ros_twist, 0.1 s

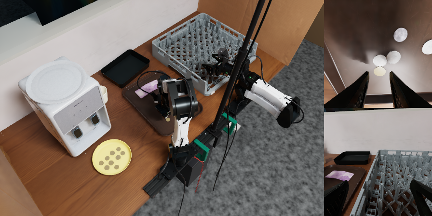R 242 -233 188, 99 11 -8, 11 -99 -2, 93. L 223 104 37, 3 -4 -100, -16 -99 3, 32. Camera -302 672 1134, 42 -42 -80, -70 -71 1

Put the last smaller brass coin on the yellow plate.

right_twist: {linear: {x: 0.000, y: 0.000, z: 0.000}, angular: {x: 0.00, y: 0.00, z: 0.00}}
right_gripper: {position: 0.093}
left_twist: {linear: {x: 0.001, y: -0.001, z: 0.005}, angular: {x: 0.00, y: 0.00, z: 0.00}}
left_gripper: {position: 0.031}
